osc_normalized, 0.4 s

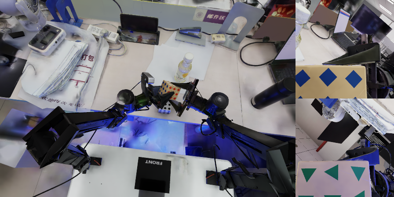R 309 -30 188, 38 92 -5, -70 26 -67, 57. L 308 -22 190, 50 -86 -1, -69 -41 60, 57. Camera 22 41 785, 37 2 -93, 11 -99 2

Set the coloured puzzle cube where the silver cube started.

[-0.008, 0.004, -0.005, -0.007, -0.012, 0.015, 0.06, -0.077, 0.135, 0.000, -0.005, 0.008, -0.004, -0.99]
